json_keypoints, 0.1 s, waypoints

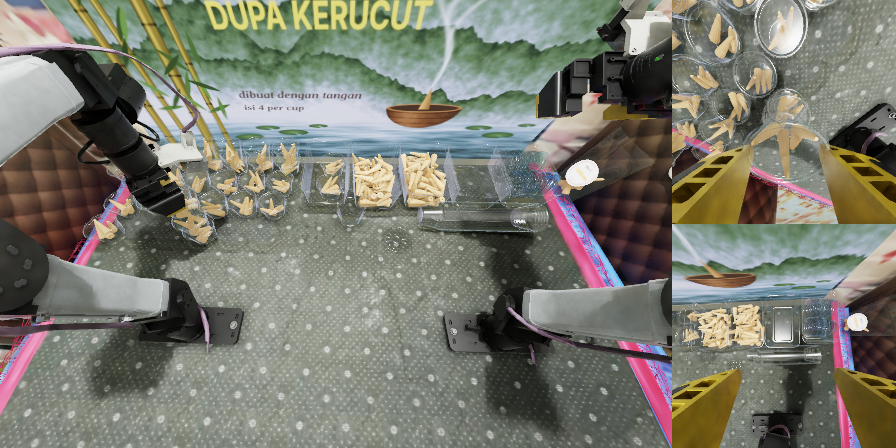R 275 -356 317, 50 -1 -86, -2 -100 0, 94. L 216 353 160, -1 0 -100, -77 -64 0, 65. Camera -82 5 557, 52 2 -85, 3 -100 -1
{"right": {"points": [214.4, -355.0, 420.9, 275.9, -299.3, 317.0, 273.9, -413.7, 317.5]}, "left": {"points": [217.4, 352.1, 279.7, 183.9, 325.3, 159.9, 249.0, 379.7, 159.5]}}

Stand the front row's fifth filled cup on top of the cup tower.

{"right": {"points": [214.3, -355.0, 421.0, 275.9, -299.2, 317.2, 273.9, -413.6, 317.6]}, "left": {"points": [215.9, 352.6, 264.8, 183.9, 326.2, 145.4, 244.8, 377.1, 144.2]}}
